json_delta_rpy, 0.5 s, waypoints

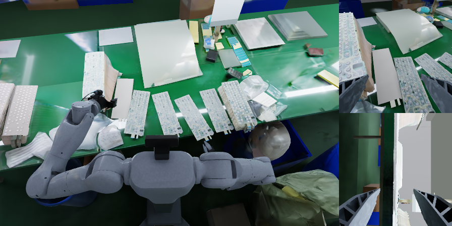R 285 -263 4, 92 40 0, 0 0 100, 51. L 450 293 283, 76 -23 -60, -27 -96 3, 83. Camera -198 -6 1216, 51 -3 -86, -2 -100 2

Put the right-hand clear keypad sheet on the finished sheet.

{"right": {"position": {"x": 43.6, "y": 21.4, "z": 3.1}, "rotation": {"roll": 0.1, "pitch": -0.4, "yaw": 0.0}, "grip": 0.00}}
